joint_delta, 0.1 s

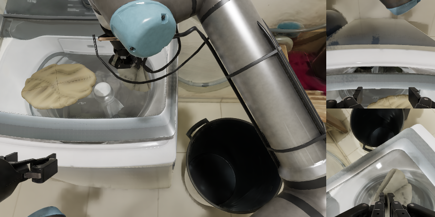R joints 123 -61 40 -70 -97 -21, 513 151 1078, 8 -10 -99, -81 58 -12, 9. L joints 48 -148 114 -78 -71 -37, 260 358 1076, 48 0 -88, 1 100 1, 78. Camera 158 79 1575, 41 0 -91, 2 -100 0

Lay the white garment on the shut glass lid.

R533551462492500533492 L500500500500500500501
